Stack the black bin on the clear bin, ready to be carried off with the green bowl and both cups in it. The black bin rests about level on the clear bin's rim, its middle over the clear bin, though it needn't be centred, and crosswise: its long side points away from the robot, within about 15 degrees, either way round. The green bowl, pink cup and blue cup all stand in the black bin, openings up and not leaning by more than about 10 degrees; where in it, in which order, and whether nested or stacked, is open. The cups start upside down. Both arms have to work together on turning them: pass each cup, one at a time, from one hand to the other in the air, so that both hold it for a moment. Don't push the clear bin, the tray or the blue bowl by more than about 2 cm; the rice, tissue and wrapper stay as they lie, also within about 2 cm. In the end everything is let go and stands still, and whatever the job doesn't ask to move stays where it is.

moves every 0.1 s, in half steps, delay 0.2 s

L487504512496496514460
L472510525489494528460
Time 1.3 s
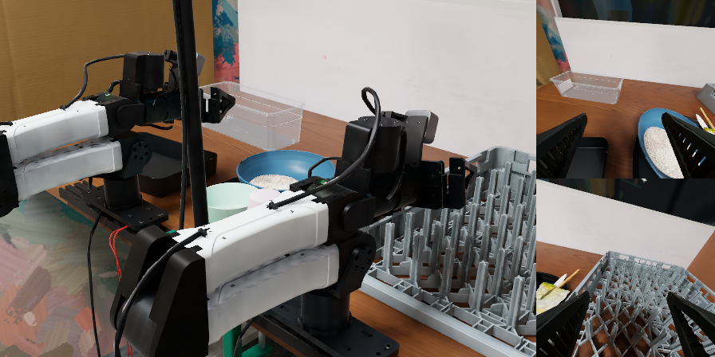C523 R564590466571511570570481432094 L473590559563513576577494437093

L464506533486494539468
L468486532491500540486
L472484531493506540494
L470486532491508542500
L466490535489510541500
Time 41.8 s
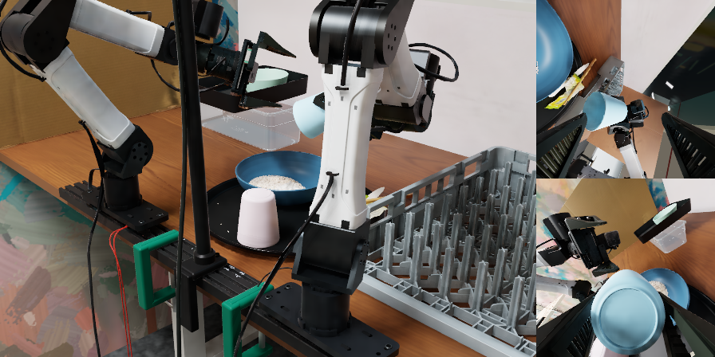C523 R525583528430512571559565548066 L509576544596528499527410534093

R510536535449532577490
R512534540453534576490
R512532542458534570490
R513530538464532563490
R514530533471530552490
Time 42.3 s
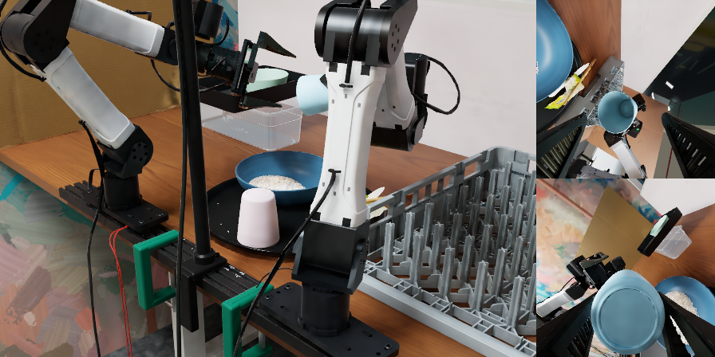C523 R527578534439497579537588531066 L509576544596528499527410534093

R514534525476524538490
R515530529479526542490
R516524535480530545490
R513528530482526539490
R512532521485520527490
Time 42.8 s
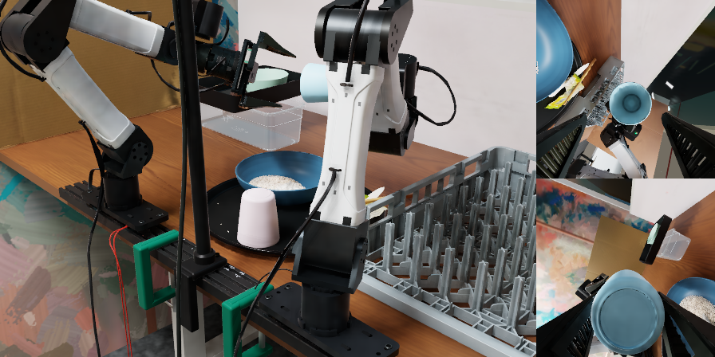C523 R529575539451491587519596521066 L509576544596528499527410534093

R510534514489514518490
R505536509489510514490
R500536508491508511490
R500534506490508509490
R499532504492506507490
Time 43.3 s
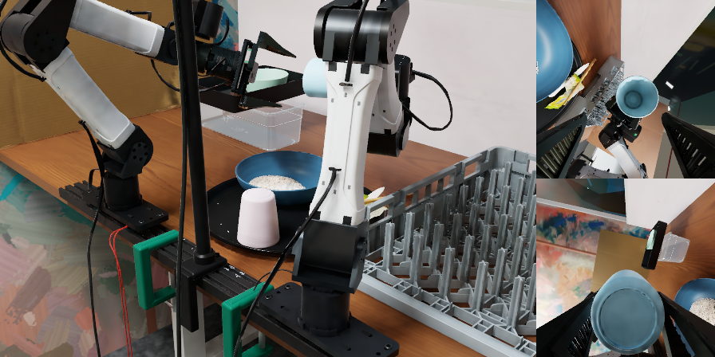C523 R530575541457489590511598517066 L509576544596528499527410534093

R501520502495504504490
R500512500
R499504498
hold
hold
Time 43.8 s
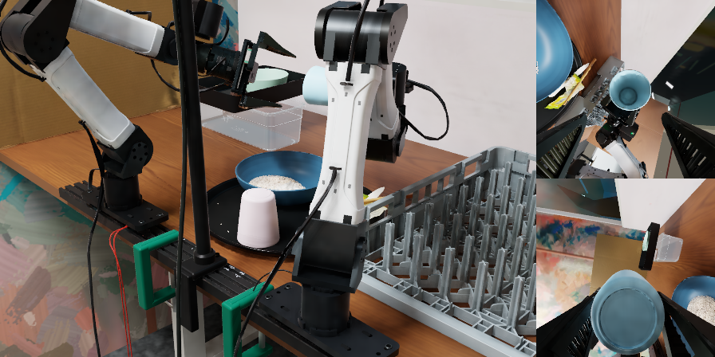C523 R531580541460492591509599513066 L509576544596528499527410534093

hold
L530504502
L553508503502498501500
L562512507
L544502514499492502500
L539486518501492498500
L538482516503492495500
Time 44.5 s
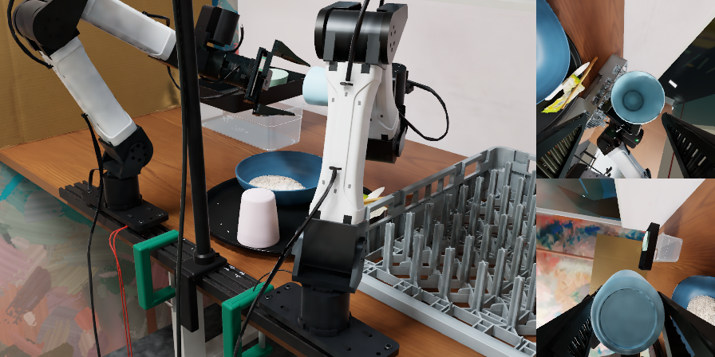C523 R531580541461492592509599512066 L517580543595531497530411533094

R496498499 L537486512501494498500
L532488511
L529488513
L526488511
L524486510
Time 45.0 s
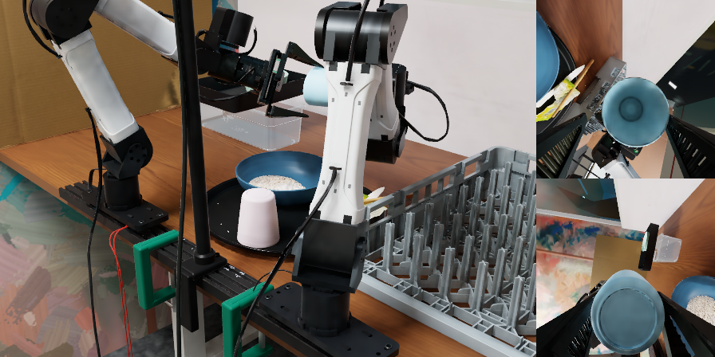C523 R531580541461492592508599512066 L523581543595530498529410533094

L524486510
L526484509
L521484508
L515480508
L511478509
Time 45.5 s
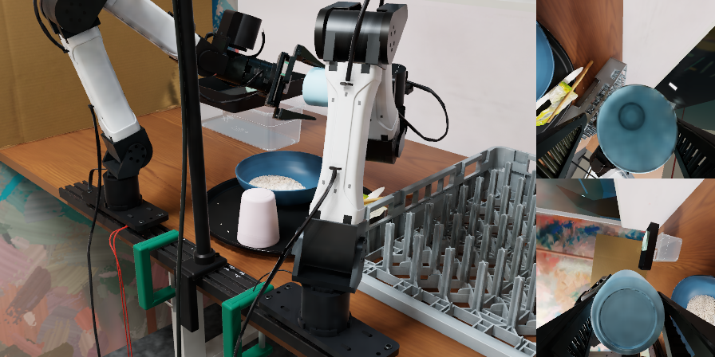C523 R530580541460492591508599512066 L526583544595531499529410533094

L509478508
L509478508
L510478507
L508482506
L503490503499500498461
L501496502500500500461
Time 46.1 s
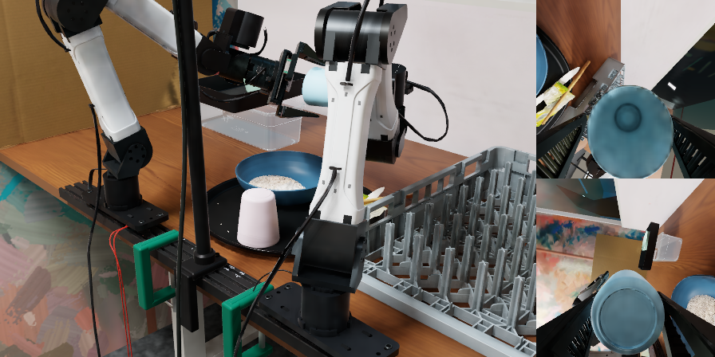C523 R530580541460492591508599512066 L527580544596529500528410533094

L501498502500500500482
L501498502500500500483
L501498502500500500483
L501498502500500500483
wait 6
R500500500500500500529
R500500500500500500529
R500500500500500500520
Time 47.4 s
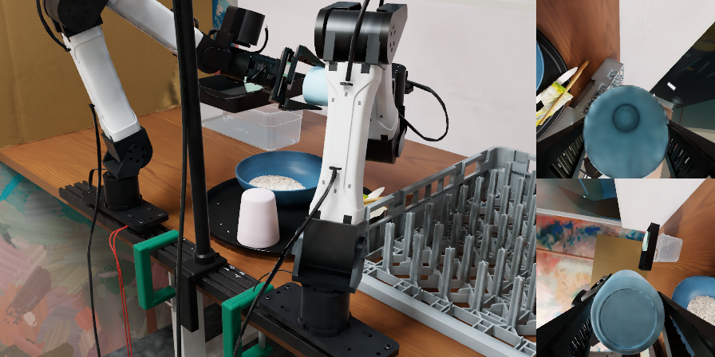C523 R531580541461492592509599513073 L528580544596530500528410533073

hold
L498504499
L498504499
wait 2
R507504473498498499500 L476498517501500502490
R515508446496498495500 L455494538503500503490
R516514420495496491500 L439480549506502500490
R518508434497498490500 L458468527511508495490
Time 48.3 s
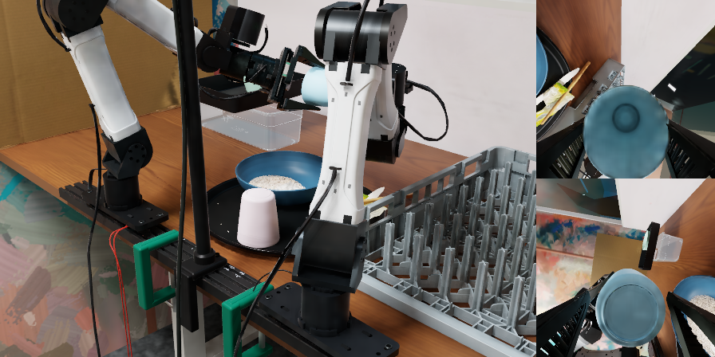C523 R530580540460492591509599513093 L526581547595532501530411536073

R501512446497494482500 L466458527519514501490
R485520448495490474500 L465458537524516510490
R482520445495488470500 L463452550530514510490
R479516448498488463500 L467454558539516512490
R475518449498486459500 L468468561539518518490
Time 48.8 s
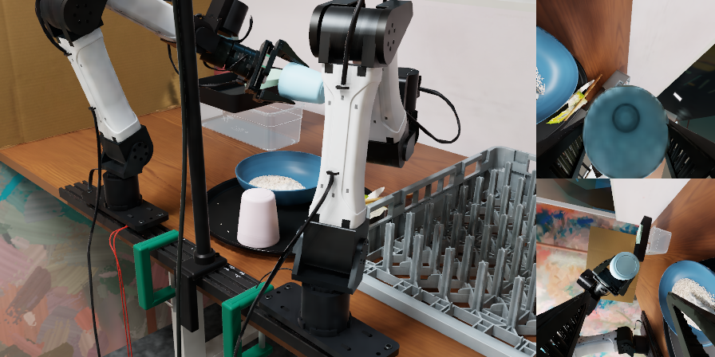C523 R530583529455502589517598506093 L514579559591542505538415535073

R480514458503488462500 L477478550535516515490
R478514461505488459500 L477480557538516516490
R476524459500488458500 L470484563537516520490
R479516464503488462500 L476488559534512517490
R476512467507486458500 L473492564537512520490
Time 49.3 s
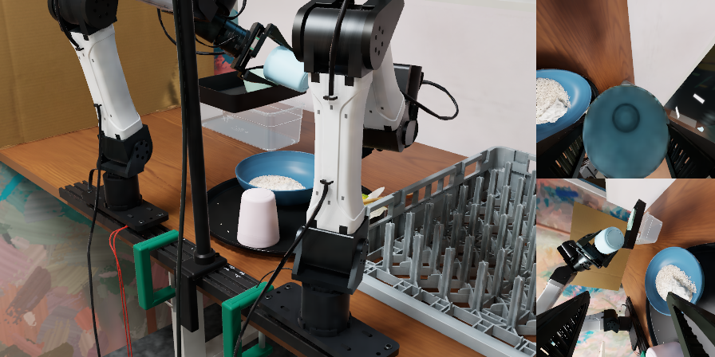C523 R525588521449519584535594500093 L507576571583555507553418522073

R473518466502486458500 L468496568537512527490
R478510473505488461500 L471498565533510522490
R481504476508488456500 L468500570536510523490
R481508476504488455500 L462502571533510528490
R485504484505490461500 L468500563530508525490
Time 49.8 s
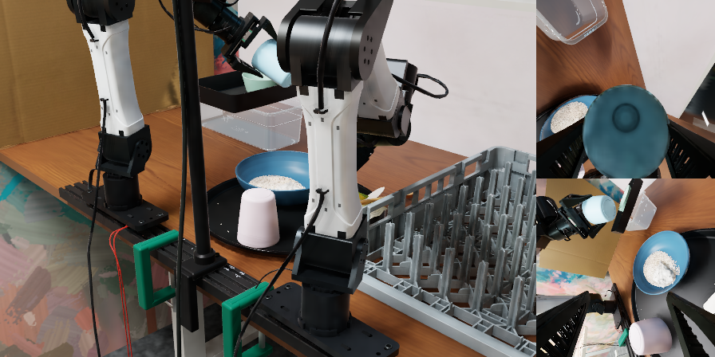C523 R520592515446532578551586500093 L502575582575565513564424508073

R488500487509488458500 L466502568533508526490
R484506482504488455500 L460504572532508530490
R487504483503490462500 L465504566529506527490
R487504485505490459500 L462508569529506529490
R486508481502490458500 L459508572528508533490
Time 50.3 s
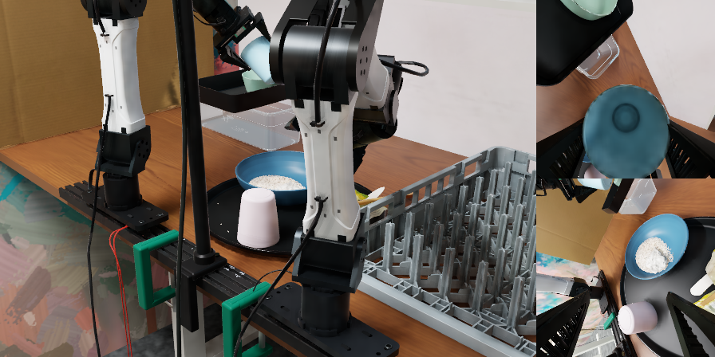C523 R513596508447548570570572503093 L495576596562574524577437495073

R489508484502490462500 L463506565525506528490
R491508484501492460500 L458508570527506530490
R488512481498490459500 L455508574528506533490
R491508484500492465500 L461506566525506528490
R494508485502492462500 L457510567524506533490
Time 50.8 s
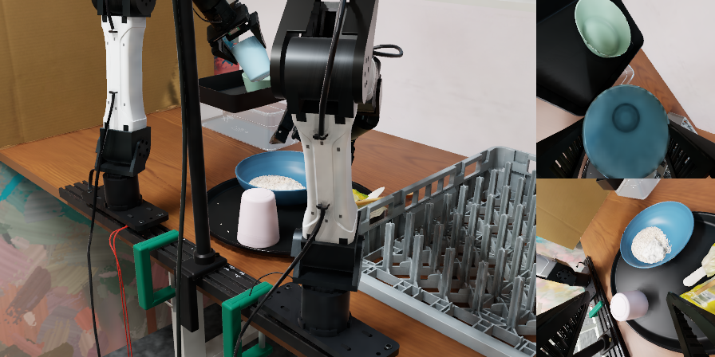C523 R508600502453562563583555508093 L488577609549580535587453485073

R490512480499492461500 L455508574525506535490
R493510483498494465500 L459506566523506531490
R495512483498494463500 L455510567524504533490
R492516479495494460500 L453508574527504534490
R494510485498494465500 L459504568523504531490
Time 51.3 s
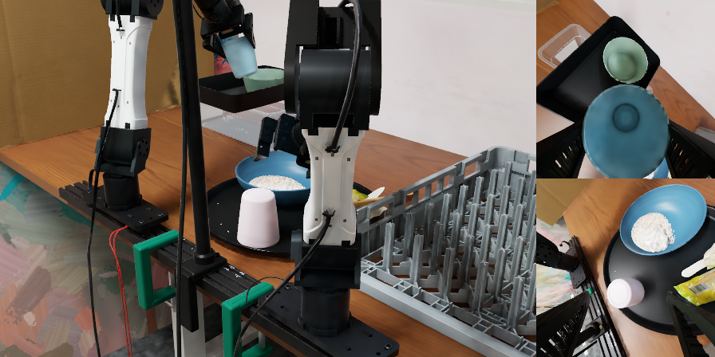C523 R503603497460572557591539514093 L482579620537582544593469479073

R499506488500496465500 L457520567522504531490
R497508484498496465500 L457528569524504533490
R496508485499496467500 L458534564522504531490
R499504490500498471500 L462548542512504526490
R505500494501500475500 L471560521504504520490
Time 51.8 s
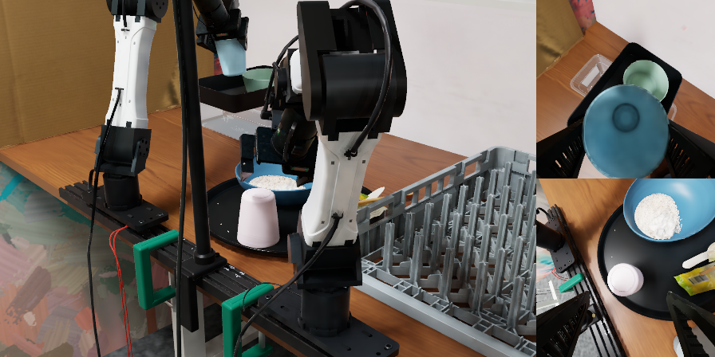C523 R498607491472583548596519522093 L476581635523578559596490474073

R505498496502502479500 L479566508498502515490
R506500498503502482500 L484566503496502514490
R506500500502502485500 L486558502497502511490
R506500500501504487500 L487550499496502509490
R504500501499504490500 L487546499496502507490
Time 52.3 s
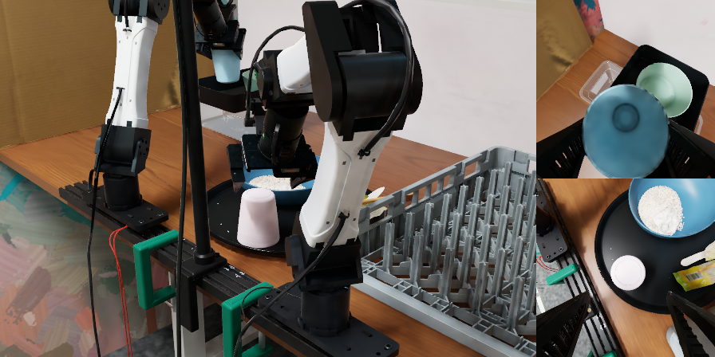C523 R496608488481586547596508526093 L473587639519576562596498474073

R504500501500504492500 L487546499496502507490
R504502499500504492500 L487548499496502507490
R504504499500504492500 L487548499496502507490
R504502501500504494500 L487542499496502507490
R507502502499506496500 L487534498496502507490
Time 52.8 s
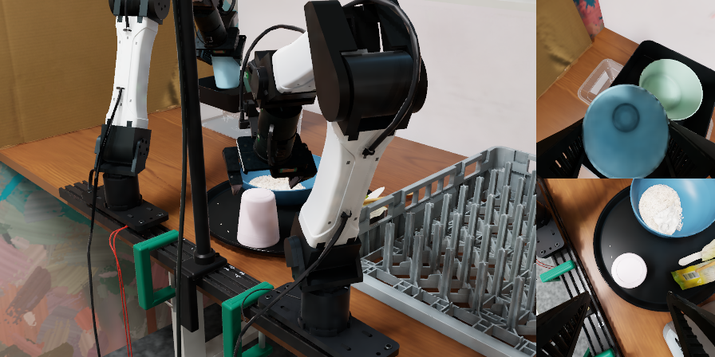C523 R496608487484587546596503528093 L473591640518576562596499473073

R507502502499506496500 L487530498495500506490
R507502502499506496500 L487528498495500506490
R505502503499506498500 L487528498495500506490
R505500503 L489528497495500506490
L491524496497502505490
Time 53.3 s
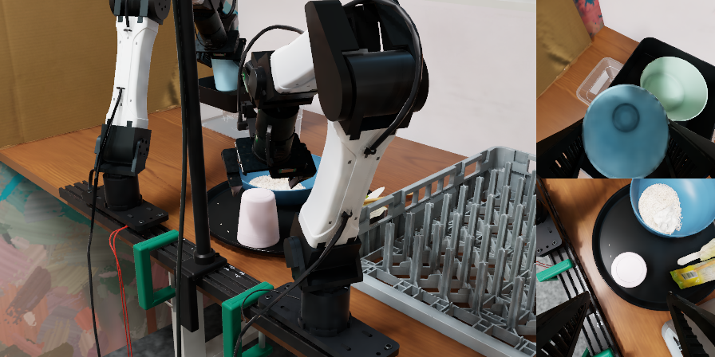C523 R496609487486588546596501527093 L473592640518576562596500473073

L495516497
L498506499
hold
hold
hold
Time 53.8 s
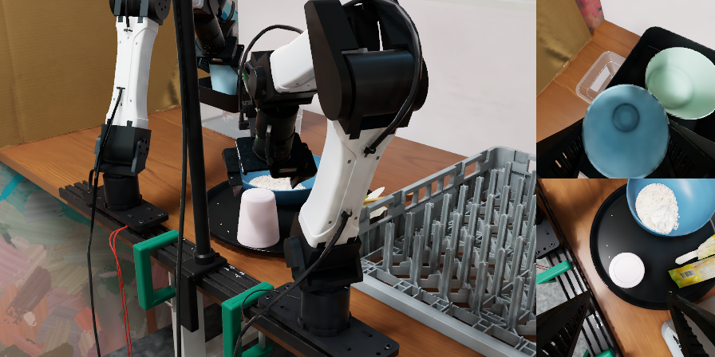C523 R496609488487588547597501525093 L471596639516578561596501472073

R494526516 L500500500500500500522
R490550530 L500500500500500500522
R490564530 L500500500500500500515
R495582518493500496500
R498592515491500496500
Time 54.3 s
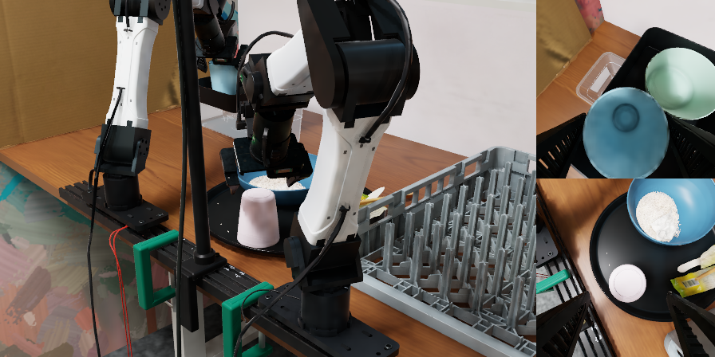C523 R494612494486586550597501525093 L472595639516577561596502472093

R501576502491500496500
R506552486491498496500 L499472488498498499500
R508528483493498498500 L497444476
R506520484 L498412471501498496500
R506520484 L505394488510498491500
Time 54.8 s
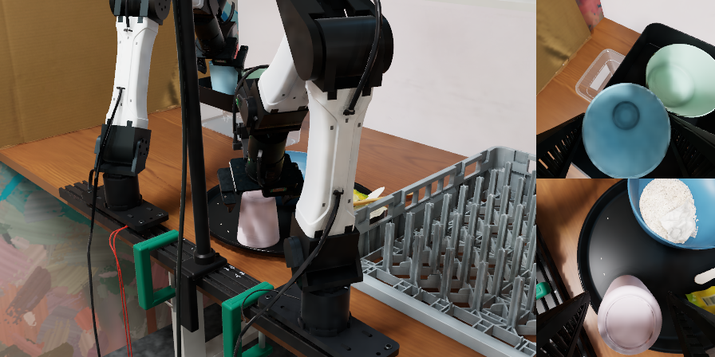C523 R493621498487587548597501525093 L471597637515580558596502472093

R506520484 L516380477511498482500
R506520484 L524384460503498474500
R504518484 L530390445497498470500
R501512489 L543400440493498462500
R499504496 L552412429490498457500
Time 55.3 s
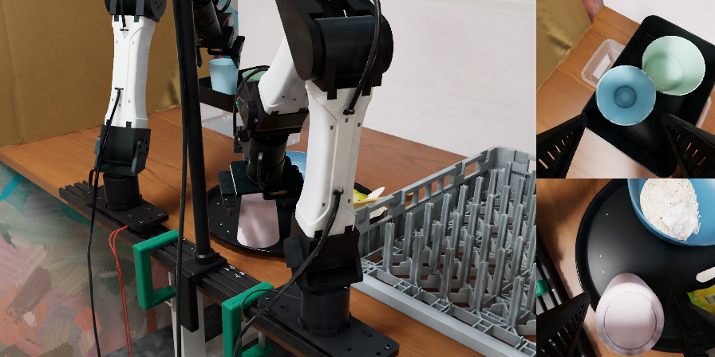C523 R493623497487588546597501525093 L470587629517584551596497474093

L549428440493498460500
R499500498500500500460 L555438432490498459500
R500500500500500500460 L558452414481498457500
R500500500500500500469 L553466418481500462500
R500500500500500500475 L555466415478500461500
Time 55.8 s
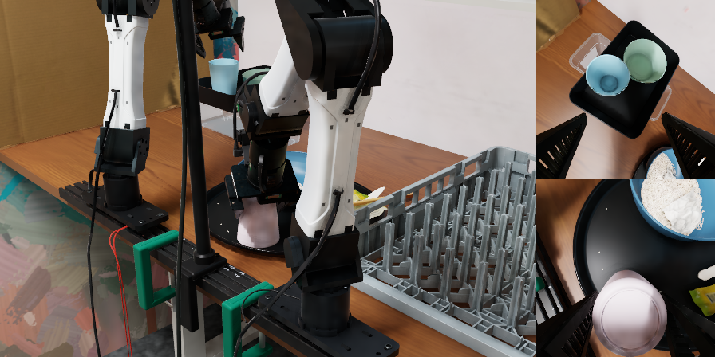C523 R494624496487588546597500526069 L474579619530584546595479477093

R500500500500500500475 L557470409476500459500
R500500500500500500475 L553470416479500462500
L555468411478500461500
L556468405476500459500
L552470414479500462500
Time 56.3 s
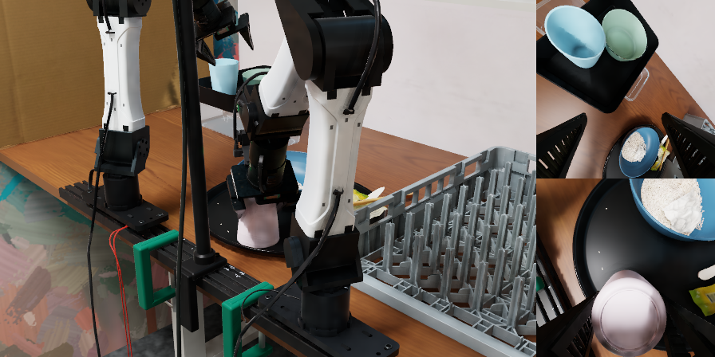C523 R494624496487588546597500526066 L481578604546582534589457485093

L555468415478500461500
L555470409476500459500
L548472415477502463500
L549470411476502461500
L550470408474500460500
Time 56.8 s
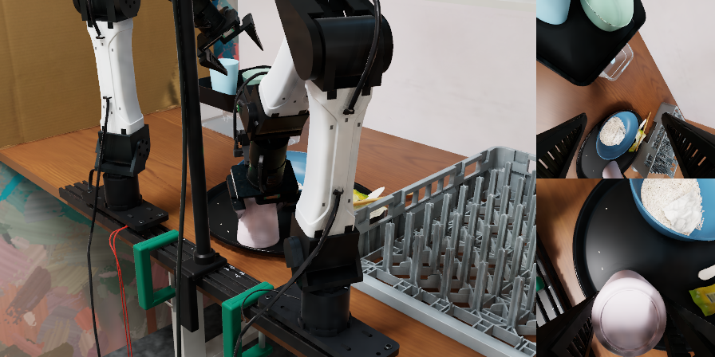C523 R494624496487588546597500526066 L488577590560576524579439493093

L547474411473502464500
L547474409472502462500
L547476405470500461500
L541478411471502465500
R500496500 L540478409467502464500
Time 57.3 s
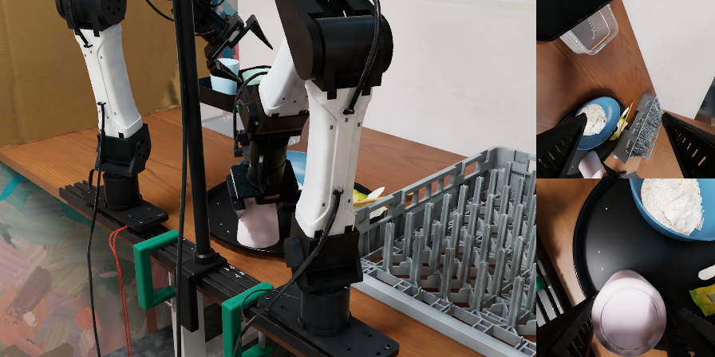C523 R494624496487588546597500526066 L495577577574565517565424502093

R500492500 L543482404466502462500
R501490502 L536484408468502468500
R501484502 L533484407464502469500
R501480504 L533486413466502468500
R501476504 L531492414464504471500
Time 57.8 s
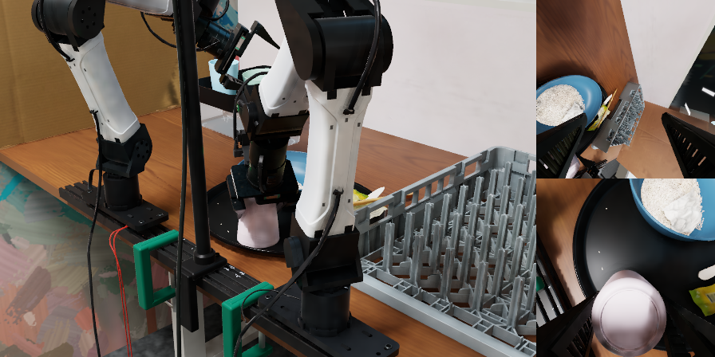C523 R494624496487588546597500526066 L501576564585551511550414511093

R500476506 L519494436468502482500
R498474509 L515494444471502486500
R498472513505502503490 L517490449479504483500
R498470513507502502490 L517492449481504485500
R498468515507502502490 L512494455480504487500
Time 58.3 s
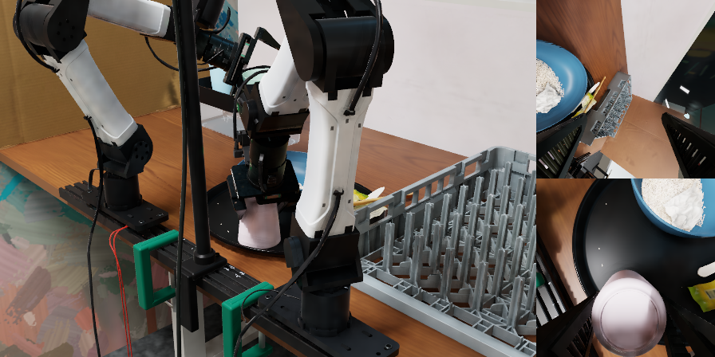C523 R494624495488589544597500526066 L506576554592539506537410522093

R498468515507502502490 L509496460483502490500
R497466518507500504490 L508494464485502490500
R497466518507500504490 L509492468487502491500
R497464520509502504490 L508494471487502491500
R497464520509502504490 L508494471490502493500
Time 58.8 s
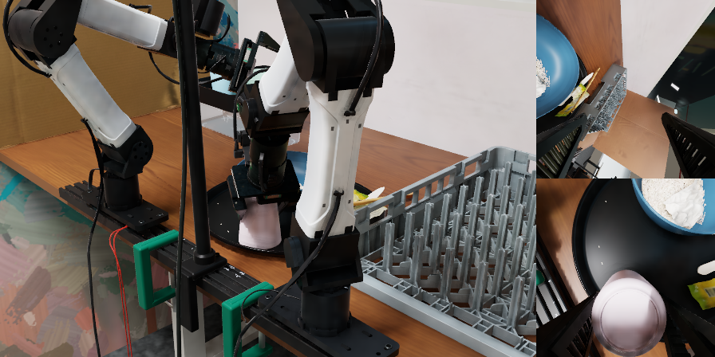C523 R494624494488590543596500526066 L508577548595532502530409529093

R498464521509502504490 L505494476490502495500
R496464522509502504490 L503492480493502496500
R496464522509502504490 L502490485
R497470520509502504490 L502490485
R499482511505502503490 L502490485
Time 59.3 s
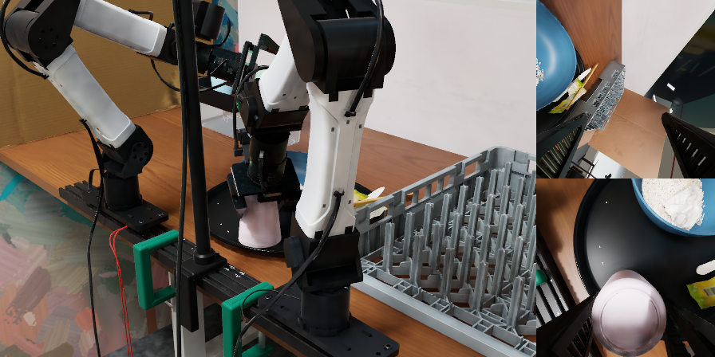C523 R494621495488589544596500526066 L509577546595530502528410533093

R501494504 L502490485
L501490487
L502494491
L501498496
hold
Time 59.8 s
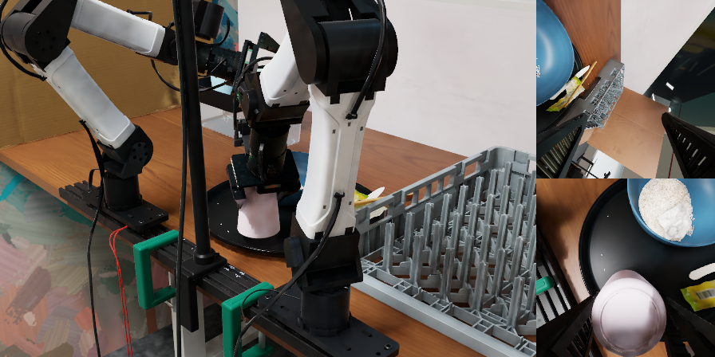C523 R494619497487588546597500526066 L509576545596529501527410533093

hold
hold
R506468507501502504490
R512436511502502506490
R519420530509508522490
R524424541514512535490
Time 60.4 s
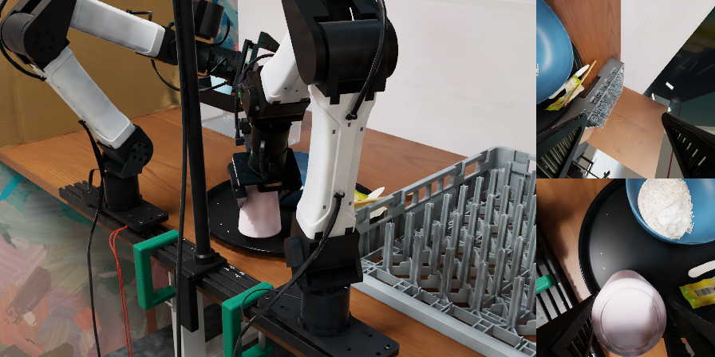C523 R496616496488589544597502524066 L509576544596529500527410533093

R531452535510512541490
R525468528507510546490
R519472530508510550490
R516470533511510551490
R515470531509512554490
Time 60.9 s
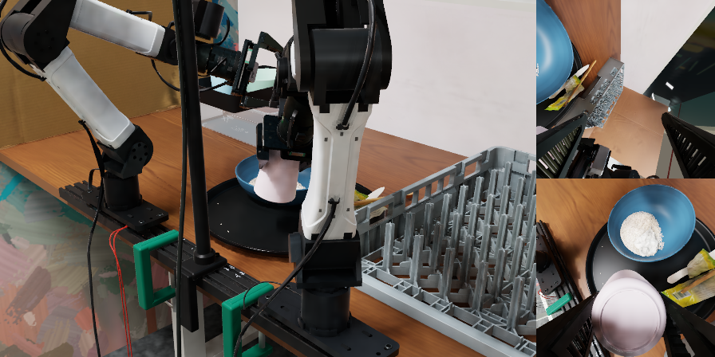C523 R505604505474579555597524511066 L509576544596529500527410533093

R515474531507512554490
R517480530504510555490
R517482530504510555490
R517478530504512557490
R517476530504512557490
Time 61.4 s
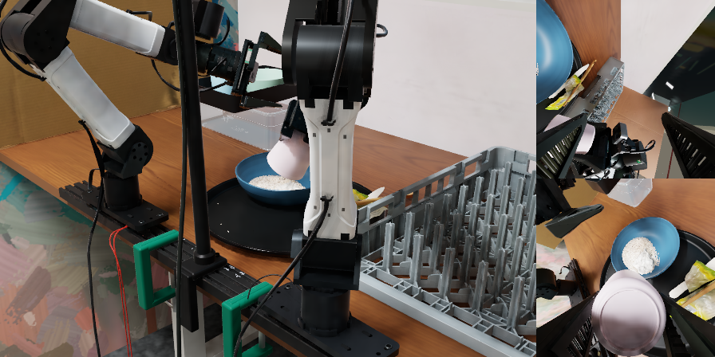C523 R512597513461565566587549504066 L509576544596529500527410533093

R517480530502512558490
R517482530502512558490
R515484531501512560490
R515490529497512561490
R514500527493512562490
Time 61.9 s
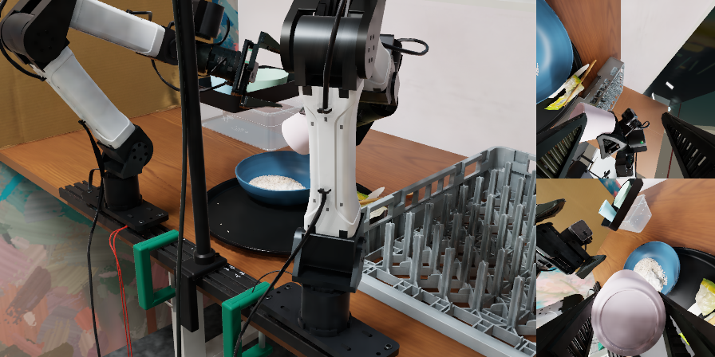C523 R520589522453542578569572502066 L509576544596529500527410533093

R514508527491514563490
R512514528490514565490
R512524528484514567490
R510532526482514566490
R509534524482512559490
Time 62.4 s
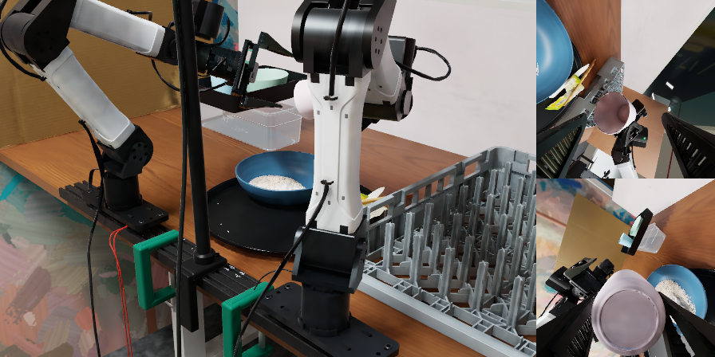C523 R526578533452514587541591508066 L509576544596529500527410534093

R509536522482512551490
R504542513480508539490
R501536512484508532490
R500530515489508526490
R501530516490508524490
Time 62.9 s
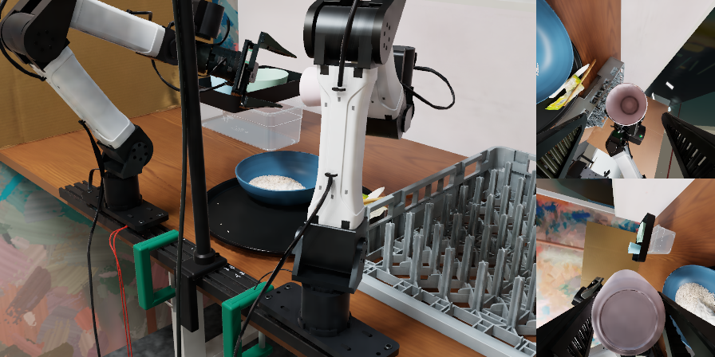C523 R529577537454503589516599505066 L509576544596529500527410534093

R501532518490508524490
R500528521492508521490
R498524521492508521490
R497522520492508517490
R496518516495506512490
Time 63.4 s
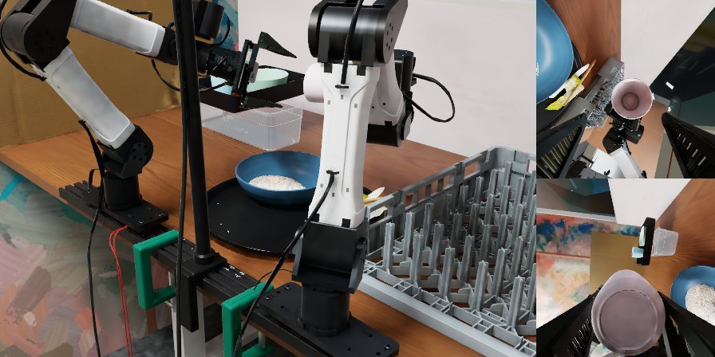C523 R531577539458499591505600504066 L509576544596529500527410534093

R495516512496504507490
R495518510497502505490
R492518509
R492520509
R493516506
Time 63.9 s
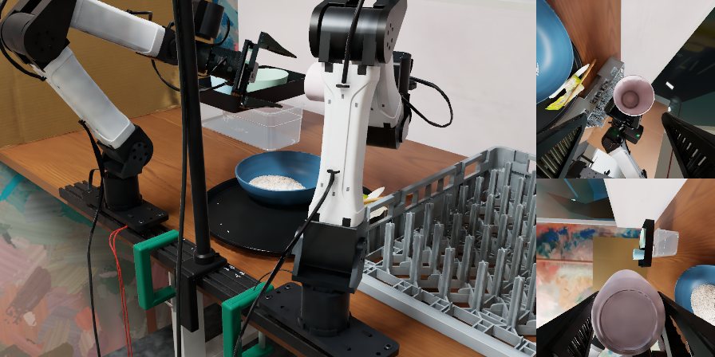C523 R531577540460497592501600503066 L509576544596529500527410533093

R497508503
hold
hold
hold
hold
